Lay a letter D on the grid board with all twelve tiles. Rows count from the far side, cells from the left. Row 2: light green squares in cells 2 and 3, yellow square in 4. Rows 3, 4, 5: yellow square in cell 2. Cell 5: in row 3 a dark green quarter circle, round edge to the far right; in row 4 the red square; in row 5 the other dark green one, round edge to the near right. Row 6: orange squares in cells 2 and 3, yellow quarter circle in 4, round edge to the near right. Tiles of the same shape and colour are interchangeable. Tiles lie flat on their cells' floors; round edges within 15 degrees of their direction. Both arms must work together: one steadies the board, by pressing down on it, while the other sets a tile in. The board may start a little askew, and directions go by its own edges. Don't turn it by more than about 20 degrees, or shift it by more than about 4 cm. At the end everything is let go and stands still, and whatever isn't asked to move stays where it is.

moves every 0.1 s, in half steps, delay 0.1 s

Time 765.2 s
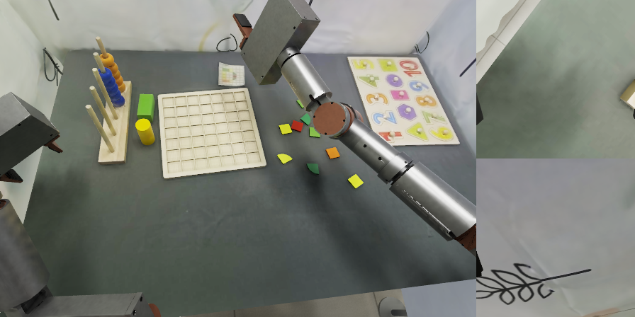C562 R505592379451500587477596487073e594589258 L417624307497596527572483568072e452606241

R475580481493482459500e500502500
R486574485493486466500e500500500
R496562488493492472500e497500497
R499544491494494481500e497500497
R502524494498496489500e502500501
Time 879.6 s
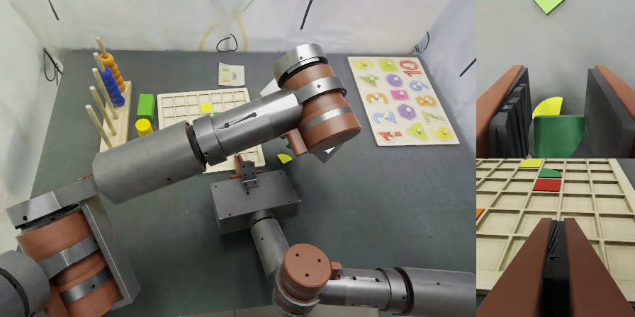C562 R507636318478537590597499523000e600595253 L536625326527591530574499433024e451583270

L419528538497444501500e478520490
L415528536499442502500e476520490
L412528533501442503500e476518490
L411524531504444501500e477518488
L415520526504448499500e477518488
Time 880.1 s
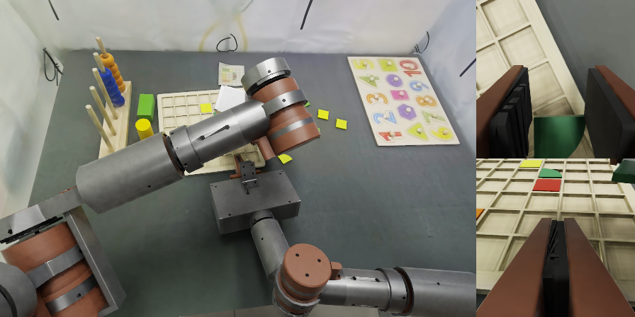C562 R507636318478537590597499523000e600595253 L512632336507592540598500482024e446588267

L428516519504454499500e481516489
L437514516504462499500e484512490
L454510510504472499500e487510494
L473504505503484499500e493506495
L490502503e496502499
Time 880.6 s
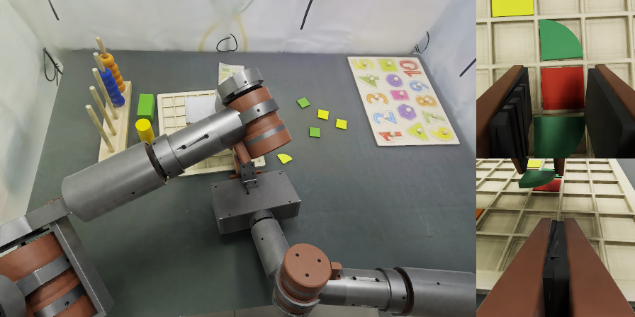C562 R507636318478537590597499523000e600595253 L498635340494590543599500514024e442591265

hold
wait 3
L501500498
L501504498499498502500
L503504499
L503504499
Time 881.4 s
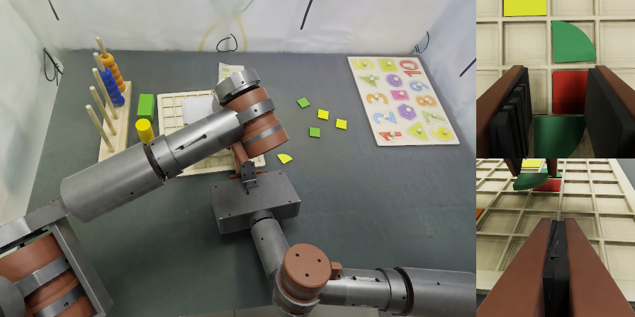C562 R507636318478537590597499523000e600595253 L497636340493590543599500516024e441591265

L503504499
L503504499
L503504499
L501504496
L501504496
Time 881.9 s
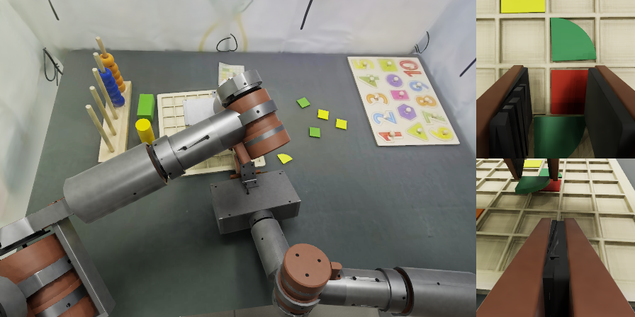C562 R507636318478537590597499523000e600595253 L497637340493590543599500516024e442591265

L503504499500498500500
L503504499
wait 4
L502500501
L503502499
L504502499
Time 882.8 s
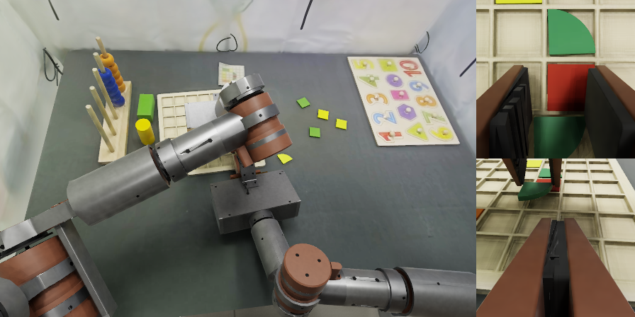C562 R507636318478537590597499523000e600595253 L498638339492590543599500517024e443591264

L504502499
L504502499
L504502499
L504502499
hold
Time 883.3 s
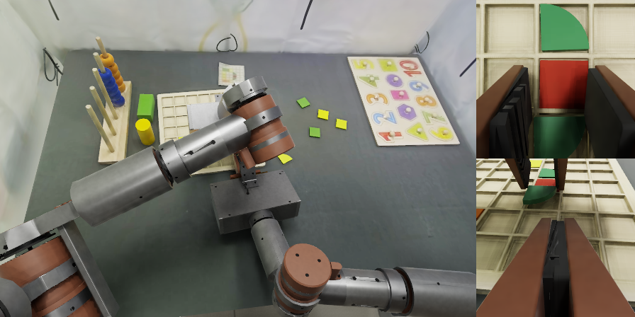C562 R507636318478537590597499523000e600595253 L499638339493590542599500517024e443592264

hold
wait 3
L499500502501502498500
L499502502
hold
hold
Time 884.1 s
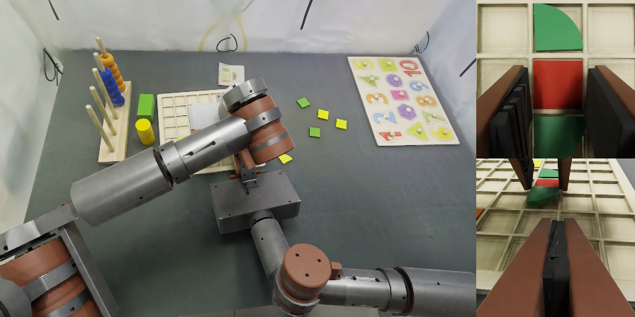C562 R507636318478537590597499523000e600595253 L499639339493590543599499516024e443592264

hold
hold
L498500499
L496500499
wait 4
L500500500500502500514
L500500500500502500507
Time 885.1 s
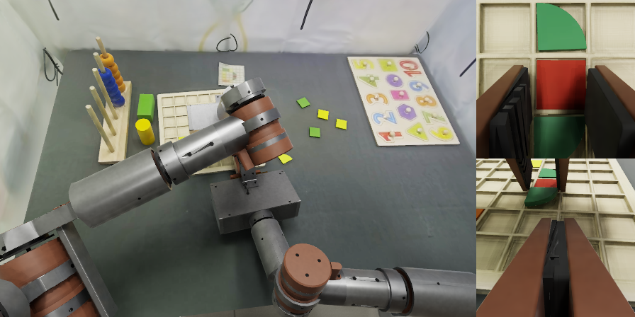C562 R507636318478537590597499523000e600595253 L499639339494590543599499516034e443592264

hold
hold
hold
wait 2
L500464500
L500430500
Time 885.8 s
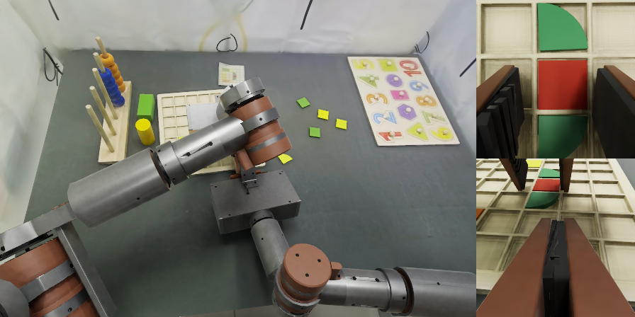C562 R507636318478537590597499523000e600595253 L499637338494590542599500515032e443591264

L501454503
L501488503
hold
hold
L493500502499502502500e497500501
L477496507495508502500e482498504
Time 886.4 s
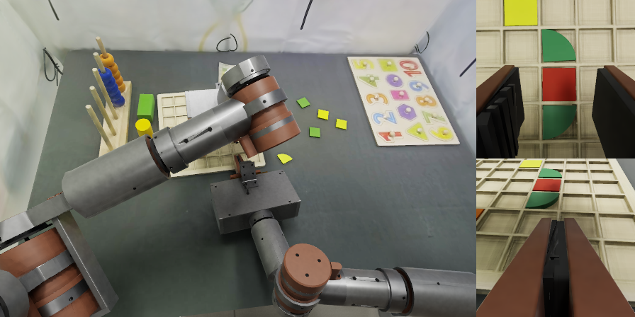C562 R507636318478537590597499523000e600595253 L499630339494590543599500514032e441589266

L457490515493516502500e464496507
L438482519491524501500e449496508
L429472522492528499500e440492509
L424464524494530498500e434490507
L429462522498530499500e439490504
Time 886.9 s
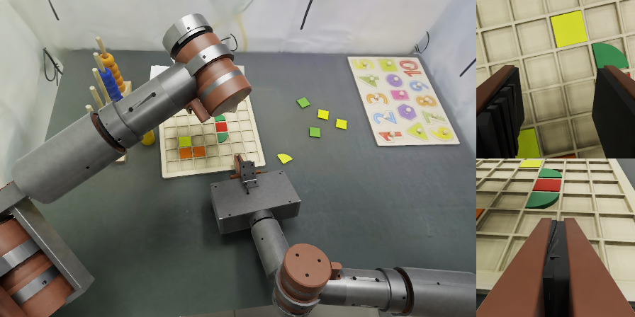C562 R507636318478537590597499523000e600595253 L483625343503593536599501489032e431588268

L436460520501526498500e446488504
L449466514501520498500e457490502
L470476509503512499500e474494502
L490490505e489498501
hold
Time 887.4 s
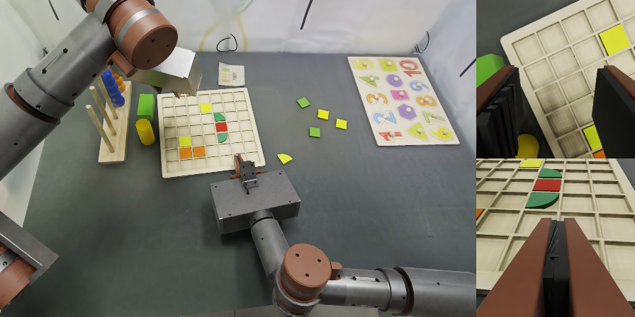C562 R507636318478537590597499523000e600595253 L472618346510593536596500474032e421586268

hold
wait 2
R500484500
R500466500
R523460514485508499531
R546460526473514499531
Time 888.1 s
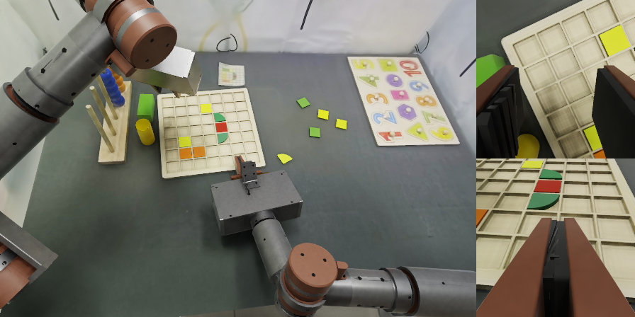C562 R510633317481543588598500522016e601594255 L472618347510593536596500474032e420586269

R551456535471514498515
R550456534469516498500
R529474521483510500500
R504492506
hold
